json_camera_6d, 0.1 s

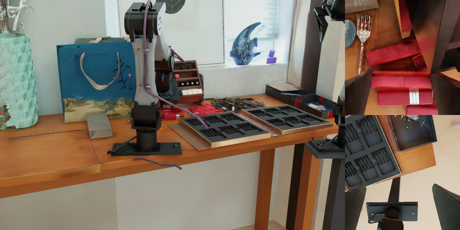R 575 -275 1288, -2 68 73, 100 0 2, 87. L -44 -32 1416, -10 48 87, 99 -4 14, 73. Camera 444, 0 -95 -31
{"right": {"position": [0.575, -0.275, 1.288], "rotation": [-0.015, -0.732, 0.682, 1.000, -0.001, 0.021], "gripper": 0.087}, "left": {"position": [-0.044, -0.032, 1.416], "rotation": [-0.102, -0.875, 0.474, 0.990, -0.041, 0.136], "gripper": 0.073}}

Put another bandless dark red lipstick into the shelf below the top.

{"right": {"position": [0.575, -0.275, 1.288], "rotation": [-0.016, -0.732, 0.681, 1.000, -0.001, 0.022], "gripper": 0.087}, "left": {"position": [-0.046, -0.045, 1.404], "rotation": [-0.096, -0.872, 0.480, 0.990, -0.033, 0.139], "gripper": 0.060}}
